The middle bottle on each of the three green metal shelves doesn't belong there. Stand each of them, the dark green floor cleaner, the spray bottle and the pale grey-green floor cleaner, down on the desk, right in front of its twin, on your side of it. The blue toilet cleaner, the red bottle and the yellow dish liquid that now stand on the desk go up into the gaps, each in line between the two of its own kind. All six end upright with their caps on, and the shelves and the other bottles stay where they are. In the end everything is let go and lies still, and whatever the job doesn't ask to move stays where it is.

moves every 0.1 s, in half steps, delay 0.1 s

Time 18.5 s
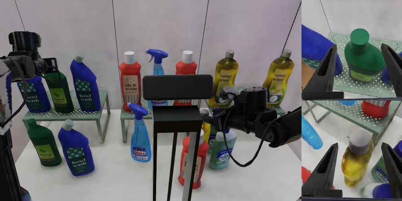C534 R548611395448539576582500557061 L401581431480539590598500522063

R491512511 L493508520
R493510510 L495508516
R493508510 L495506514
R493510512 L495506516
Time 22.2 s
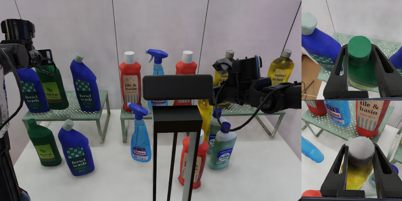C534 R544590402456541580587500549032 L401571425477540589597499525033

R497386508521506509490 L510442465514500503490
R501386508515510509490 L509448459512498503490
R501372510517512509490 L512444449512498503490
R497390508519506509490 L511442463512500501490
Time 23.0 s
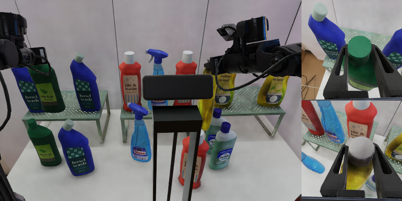C534 R545568405464540584592500539032 L402566413475540588596499528033

R539380519519516509490 L505450430512496503490
R537408515518516507490 L504456446512496501490
R545424517516514505490 L500464446512498501490
R557432520514514505490 L492472437510496501490
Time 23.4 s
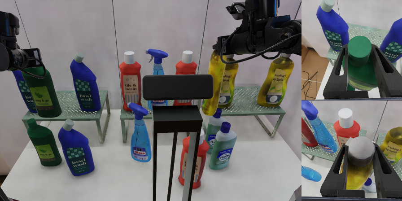C534 R552554409473538588596500529032 L403563401473541587595499530033

R570440527514518505490 L485484429510494503490
R574444527516518503490 L483490431512496505490
R570454525516516503490 L480506443514496505490
R570460525516514503490 L477514452516494503490
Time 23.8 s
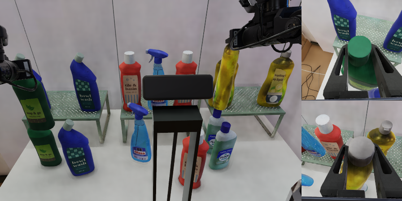C534 R564552415482540590598500519032 L400568389470542586594499533033

R568464527516514501490 L480524463514494503490
R568466529516514501490 L482528469514494505490
R564468530516512501490 L485530479514496507490
R564468530516512501490 L487532483514496505490
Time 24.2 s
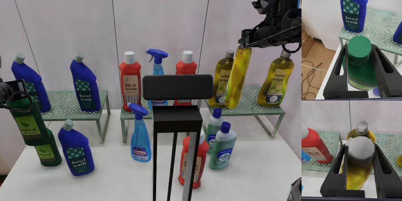C534 R577555421490541591599500510032 L396579382466541585593499537033

R564470534518514499490 L489534487514496505490
R560472536518514499490 L489536489514496505490
R553474540518512499490 L490536493514498505490
R551480542516510499490 L490536495514498505490
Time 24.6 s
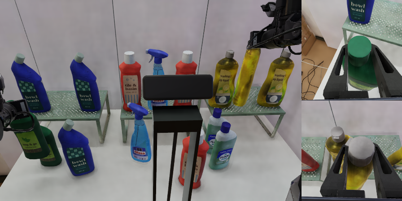C534 R589558429498541591600500502032 L394593379464540584592499540033

R549480545518510499490 L492538497512496505490
R547480545518512499490 L490542499512496505490
R541482545520512497490 L492542501510498505490
R535486546520510497490 L492540503510498505490
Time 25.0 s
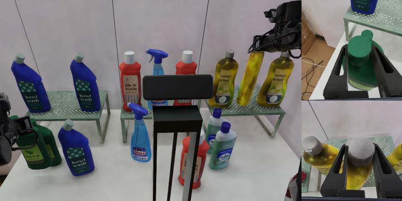C534 R598565438504540592600500495032 L392606377462538584591499541033

R527488538518508497490 L494528504510498505490
R520488527518508499490 L494518506510498505490
R511484515518504499490 L493508508512498505490
R506478506518502499490 L495500508512500505490
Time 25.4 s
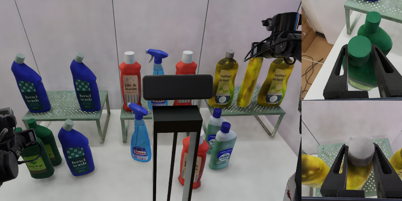C534 R602573446509539592600500490032 L392616377461538584591499542033

R504474500514502497490 L495498508510500505490
R504468496512502499490 L495494508510500505490
R502478494508502499490 L497494508508500503490
R502488494504502498490 L498494504506500502490
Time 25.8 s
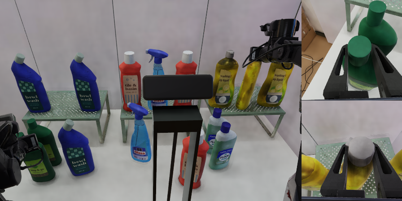C534 R603577447509539592600500490032 L392621376461539583590499543033

R502500494500502500490 L500496502504500502490
R502512494496502500490 L500502498500500500490
R502508496496502500534 L500502500500500500528
R502506496496502500534 L500500500500500500528
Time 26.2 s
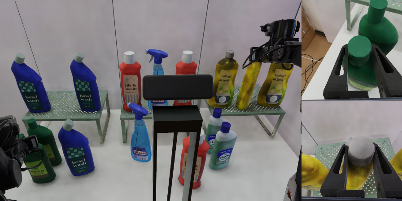C534 R603577446509538592600500490035 L392622376461539584590499543035

R502504498498502500528 L500498500500500500522
R502498500500502500509
hold
hold
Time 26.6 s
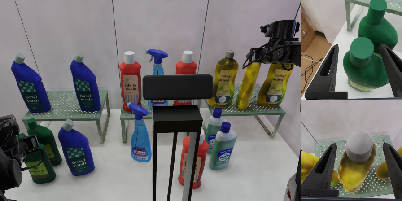C534 R603578446509540591599500490065 L392621376461538584590499543059

hold
hold
R499484488 L507488488
R498472476 L512474477
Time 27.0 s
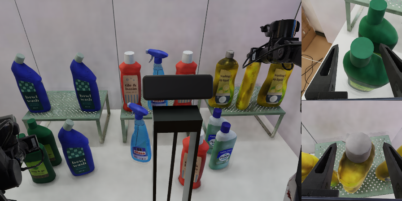C534 R603578446510540591599500489065 L392622376461539583590499543059

R497452462 L516450467
R495438452 L519440459
R493430449 L521430457
R493430449 L521426455
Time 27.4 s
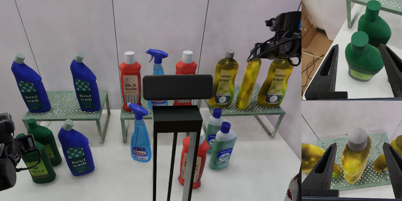C534 R602571439510541591599500489065 L394616370461541583590499543059

R496454470 L514452475
R499480490 L507476492
hold
R500506502 L502506500
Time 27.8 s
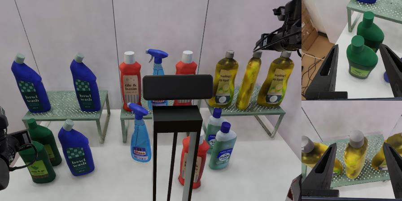C534 R602561433510539592599500489065 L397606365460538584590499543059

R500504500 L502504500
R500504500
R500504500
L500504500
L500504500
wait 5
R474506496502496500500 L506500502500502502500
R448512492502494500500 L512500503498506506500
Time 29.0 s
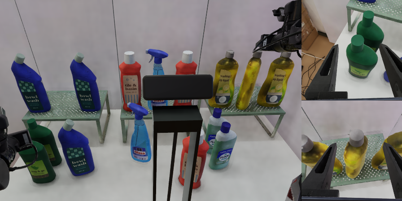C534 R602562433510539591599500489065 L397606365460538584590499543059

R429516489502490500500 L516498505497508508500
R427510487504488498500 L518498503497510508500
R429512487502488498500 L520496503497512510500
R429514487502490500500 L522496501497514512500
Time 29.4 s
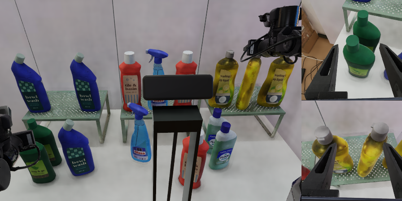C534 R590566431505538592600500494065 L400606366463538585592505538059

R427514487504490500500 L526498502497516512500
R427514487504488500500 L528498502495516512500
R427512485502488500500 L530500504495518512500
R429512485502488500500 L532496504497518512500
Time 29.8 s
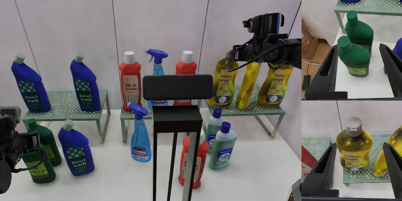C534 R576569429499536593600500501065 L405605366469537588595514528059

R429512487504488500500 L532496504499518510500
R429514487504488500500 L532496504499518512500
R429516487504488500500 L530496504499518512500
R429514487504490500500 L532494504499518512500
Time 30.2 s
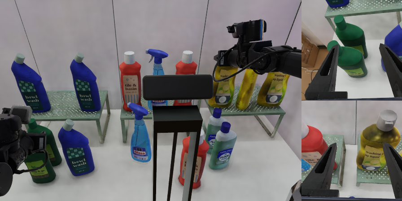C534 R562572427493534594600500508065 L411605367477537590596522515059

R429514485502490500500 L532494504499516512500
R427514487502488500500 L534496504499518512500
R429514487504488500500 L534496502499518512500
R429518489502490500500 L534496502499518512500
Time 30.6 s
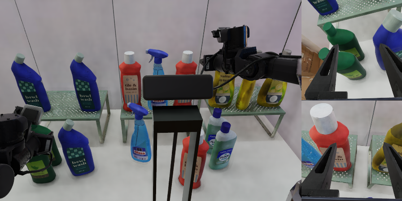C534 R549573424487531594599500514065 L417605368485536592595530504059

R427520489502490500500 L534496504499518512505
R427518489502490500500 L532496506501518512505
R427518489502490500500 L532496506501516512500
R427518489502490500500 L532496508501516512500
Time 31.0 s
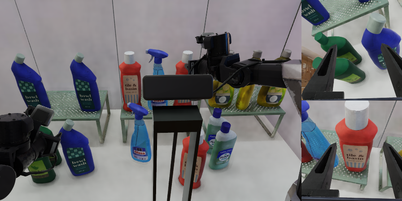C534 R536576422481529594598500520065 L423604369493536593592539492063

R427518489502490500500 L529496510501516512500
R430518491502490500500 L523496510501512510500
R454512495502492500500 L514494507504506506500
R462506497 L510494507504506504500
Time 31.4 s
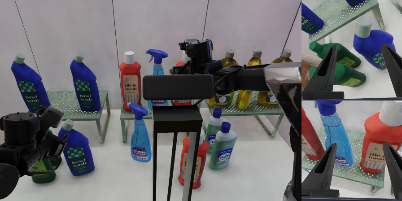C534 R523580420475529593597500526065 L428605370499536593588545484063

R462504499502496502500 L508496507504506506500
R460506497502494502500 L508498507502504504500
R466508498 L508498507502504502500
R474504502502496500500 L508500507
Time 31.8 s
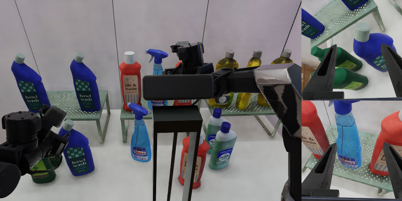C534 R517581420473528592596500528065 L429604371500535594586549482063

R480502507 L505500508502502502500
R481504507 L506502506
R481502507 L504502506502502502500
R482502505 L504502506
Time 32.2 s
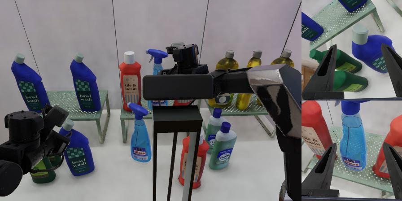C534 R513582421472527592596501529065 L430604372501535594585549481063

R484502505502498500500 L504502506500502502500
R488502503 L504500506
R492500503 L502498504
R494496502
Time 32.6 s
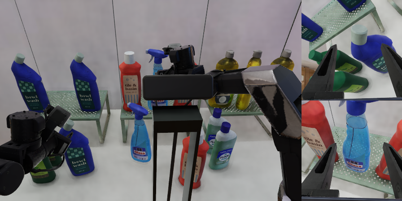C534 R511583422471527592596500529065 L430605372501535594584550480063

R496496500
hold
hold
hold
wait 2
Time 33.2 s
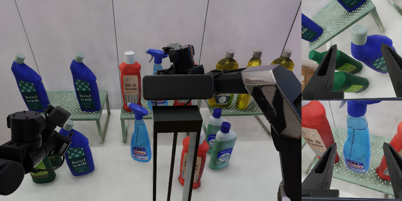C534 R511583422471526592596501530065 L431605373501535594584550480063

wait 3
R488508527 L499512522
R481512551 L497522540502500502500
R483518547 L496530536
R491516543 L496532528
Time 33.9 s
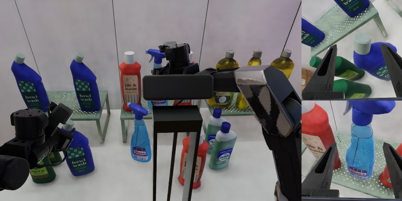C534 R508583426470525592595501531065 L431605377501532595584552481063

R489510537 L498522526
R492504534 L498522524
R494506528 L499518518
R497508522 L497514514
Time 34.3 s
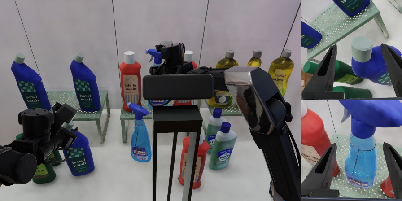C534 R505585433471526592595501530065 L430610383501533594583552481063

R499506520 L499512510
R499504518 L499510510
R499504516 L499510510
R499506516 L499510510
